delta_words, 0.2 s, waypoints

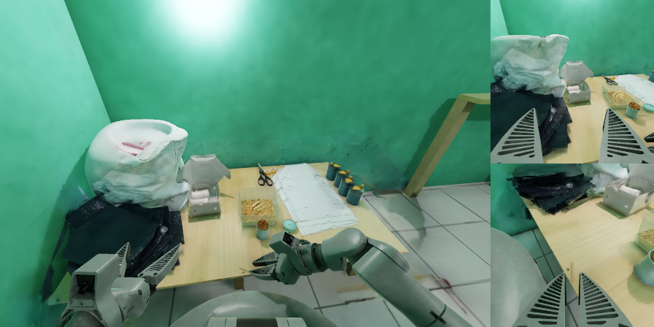R 35 642 360, -65 71 27, 38 0 92, 23. L -228 447 301, 2 37 93, 100 0 -2, 119. Base. Camera 678, 0 54 84, 100 0 0

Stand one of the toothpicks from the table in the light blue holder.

R left 10 down 8 ccw 1 close 8 L right 0 close 1 B500500500
